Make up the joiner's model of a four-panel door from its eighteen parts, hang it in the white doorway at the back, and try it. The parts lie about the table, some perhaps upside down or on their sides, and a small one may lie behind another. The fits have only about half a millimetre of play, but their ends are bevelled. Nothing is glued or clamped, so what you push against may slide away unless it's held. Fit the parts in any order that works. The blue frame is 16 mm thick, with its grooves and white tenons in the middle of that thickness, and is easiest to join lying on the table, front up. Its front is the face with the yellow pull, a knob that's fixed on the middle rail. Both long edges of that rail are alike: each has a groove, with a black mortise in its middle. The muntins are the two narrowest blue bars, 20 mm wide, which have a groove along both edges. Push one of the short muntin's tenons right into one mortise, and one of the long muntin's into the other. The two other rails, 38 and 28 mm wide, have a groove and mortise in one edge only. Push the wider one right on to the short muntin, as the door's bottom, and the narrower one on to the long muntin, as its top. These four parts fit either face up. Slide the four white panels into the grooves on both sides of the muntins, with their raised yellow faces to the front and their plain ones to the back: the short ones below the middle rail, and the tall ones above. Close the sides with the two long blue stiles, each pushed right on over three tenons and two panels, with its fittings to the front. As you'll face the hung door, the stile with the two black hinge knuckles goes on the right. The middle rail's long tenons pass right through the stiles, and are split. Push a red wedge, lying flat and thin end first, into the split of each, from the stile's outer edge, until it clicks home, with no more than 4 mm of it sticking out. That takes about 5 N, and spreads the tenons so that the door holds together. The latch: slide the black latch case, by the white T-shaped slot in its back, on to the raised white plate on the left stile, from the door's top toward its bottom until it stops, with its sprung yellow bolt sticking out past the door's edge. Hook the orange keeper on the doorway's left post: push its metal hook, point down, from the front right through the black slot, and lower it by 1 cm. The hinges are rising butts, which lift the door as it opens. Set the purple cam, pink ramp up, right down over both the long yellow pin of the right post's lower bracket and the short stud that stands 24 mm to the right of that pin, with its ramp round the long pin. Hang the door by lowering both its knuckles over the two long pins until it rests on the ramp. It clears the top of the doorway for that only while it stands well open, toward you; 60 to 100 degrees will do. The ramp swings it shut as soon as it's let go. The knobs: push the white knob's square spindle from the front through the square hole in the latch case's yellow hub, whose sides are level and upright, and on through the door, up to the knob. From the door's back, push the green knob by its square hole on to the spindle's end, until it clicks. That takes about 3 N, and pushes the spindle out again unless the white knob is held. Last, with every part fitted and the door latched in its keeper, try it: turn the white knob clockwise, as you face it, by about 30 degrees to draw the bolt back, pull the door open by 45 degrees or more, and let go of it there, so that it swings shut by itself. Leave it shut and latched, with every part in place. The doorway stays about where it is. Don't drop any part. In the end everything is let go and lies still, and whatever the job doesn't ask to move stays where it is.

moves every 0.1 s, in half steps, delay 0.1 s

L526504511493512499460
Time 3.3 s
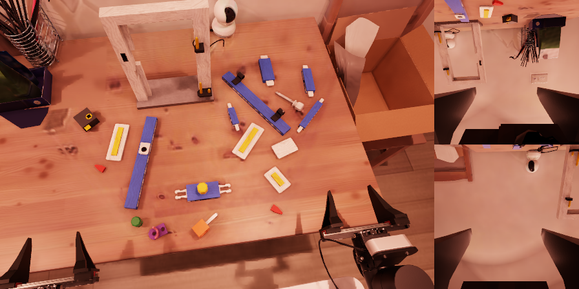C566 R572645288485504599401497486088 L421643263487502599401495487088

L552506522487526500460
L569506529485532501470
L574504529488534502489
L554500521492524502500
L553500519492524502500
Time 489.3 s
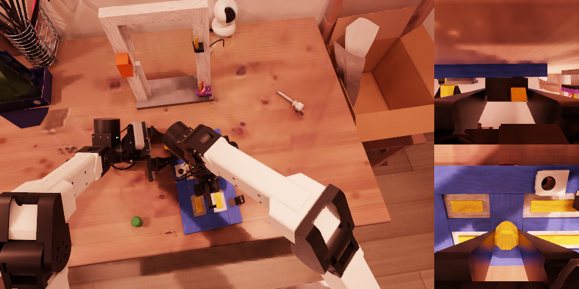C566 R493681300500600501479499598026 L474680325592533520478499598050

R503512496 L503506492
R504512498 L503504496
R504512498 L503504496
R503512496 L501506497
R503512496 L502506499
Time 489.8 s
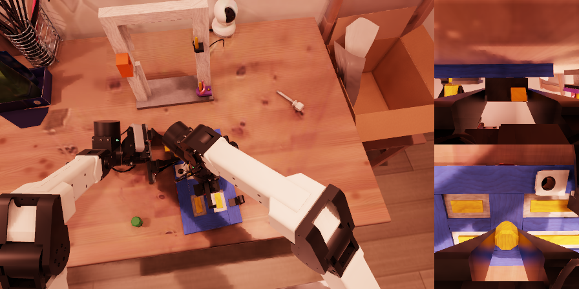C566 R493681300500600501479499598026 L475680324592533520479500598050

R503512496 L502506499
R503512496 L502504499
R503512496 L500504500
R504512498 L500504500
R504512498
R503512496
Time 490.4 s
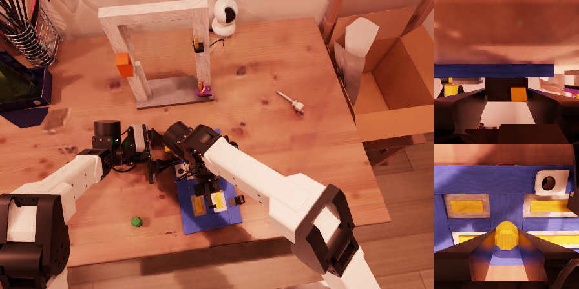C566 R493681300500600501479499598026 L475680324592533520478500598050

R503512496
R503512496
R503512496
R503512496 L500502500
R504512498 L500500500
R504512498
R503512496
R503512496
R504512498
R504512498
R503512496
R503512496
R503512496
R503512496 L500498500
R504512498 L500496500
R504512498
R503512496
R503512496
R504512498
R504512498
R503512496
R503512496
R503512496
R504512498 L498498496
R504512498 L499498494
R503512496 L499498494
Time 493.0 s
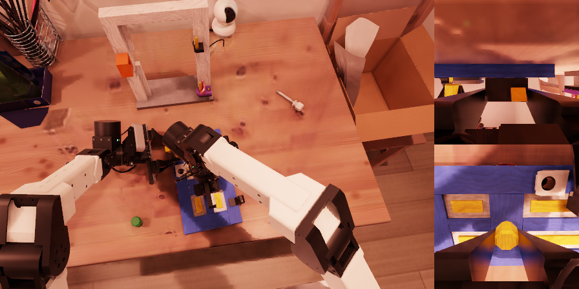C566 R493681300500600501480499598026 L475680323592534520478501598050

R503512496 L500498496
R503512496 L500498496
R504512498 L499496498
R504512498 L500496500502500499514
R503512496 L500498500502500499506
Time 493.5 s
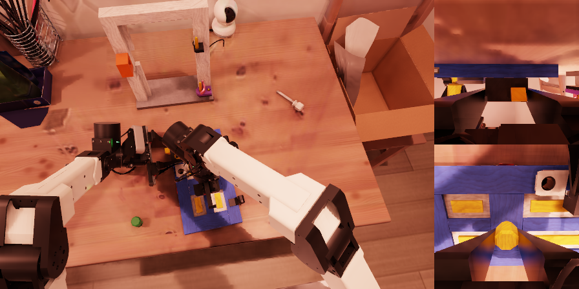C566 R493681300500600501480499598026 L475680322592534520478501598050

R503512496 L500498500500500500505
R504512498 L499494503
R504512498 L499494503
R503512496 L499494503
R503512496 L499496503
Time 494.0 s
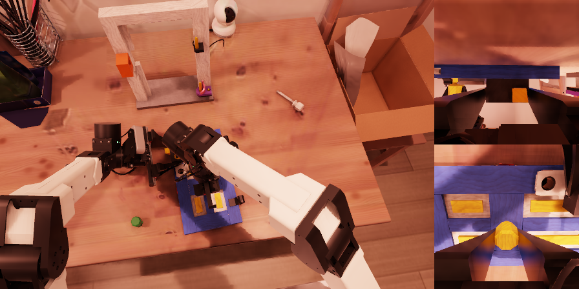C566 R493681300500600501480499598026 L475680322592535520478502598056

R504512498 L499496498
R504512498 L502498495
R503512496 L501498493
R503512496 L503498492
R504512498 L503498492
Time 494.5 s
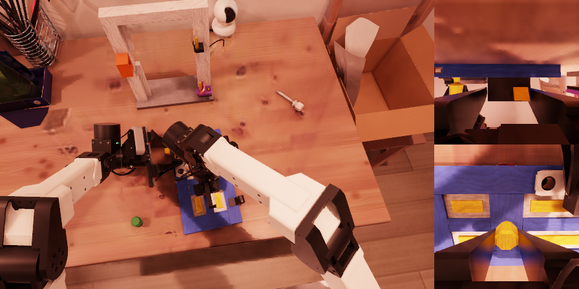C566 R493681300500600501480499598026 L475680321592534520478501598056

R504512498 L503500492
R503512496 L504500491
R503512496 L504500491
R504512498 L505500488
R504512498 L506502486
